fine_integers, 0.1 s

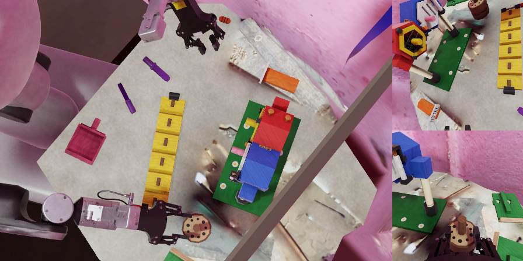R 424 -186 85, 95 15 -27, 15 -99 -1, 36. L 364 193 110, 61 -40 -69, -80 -32 -51, 26. Camera 459 -202 1343, -5 17 -98, 96 29 0
42441,-18550,8492,-24197,-1824,-18350,3587,36447,19266,10980,-21783,17818,-11983,2581

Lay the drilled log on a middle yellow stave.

43549,-18514,8172,-24152,-1817,-18430,3558,36429,19273,10957,-21793,17823,-11983,2640
